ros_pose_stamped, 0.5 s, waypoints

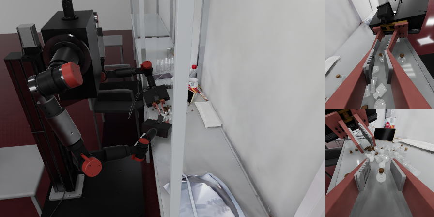R 391 -2 38, 46 85 -26, 88 -47 0, 33. L 384 42 66, 16 -90 -41, -95 -2 -32, 15. Camera 218 -1068 844, 13 82 -56, 99 -15 0
right_pose: {position: {x: 0.3911, y: -0.0021, z: 0.0380}, orientation: {x: -0.682, y: -0.406, z: -0.521, w: 0.314}}
right_gripper: {position: 0.0335}
left_pose: {position: {x: 0.3838, y: 0.0417, z: 0.0659}, orientation: {x: 0.535, y: -0.646, z: 0.473, w: 0.270}}
left_gripper: {position: 0.0148}

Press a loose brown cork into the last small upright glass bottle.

right_pose: {position: {x: 0.4036, y: 0.0089, z: 0.0570}, orientation: {x: -0.710, y: -0.424, z: -0.482, w: 0.290}}
right_gripper: {position: 0.0341}
left_pose: {position: {x: 0.3765, y: 0.0765, z: 0.0605}, orientation: {x: 0.386, y: -0.823, z: 0.401, w: 0.112}}
left_gripper: {position: 0.0150}
